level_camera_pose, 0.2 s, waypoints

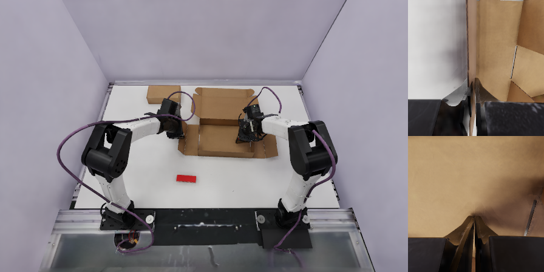R 176 834 473, -25 90 35, 96 28 -5, 0. L -99 817 484, 31 86 41, 94 -33 -3, 5. Camera 853, 1 86 51, 100 -1 0
R544709368475590535596528495000 L475704371531586541594467497005

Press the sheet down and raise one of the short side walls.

R544710368476591535596527495000 L476703371531586541594467497003
